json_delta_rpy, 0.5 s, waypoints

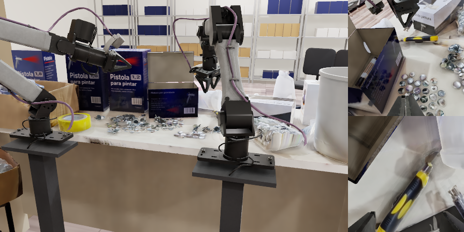R 472 -157 131, 23 1 -97, 83 -52 19, 46. L 235 103 246, 62 -72 -32, -79 -59 -19, 0. Camera -741 -349 392, 92 26 -30, 27 -96 0

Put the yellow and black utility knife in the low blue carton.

{"right": {"position": {"x": -18.9, "y": -41.2, "z": -27.3}, "rotation": {"roll": 3.3, "pitch": 8.4, "yaw": -25.3}, "grip": 0.58}, "left": {"position": {"x": -0.1, "y": -0.1, "z": 0.1}, "rotation": {"roll": 0.1, "pitch": 0.0, "yaw": 0.0}}}
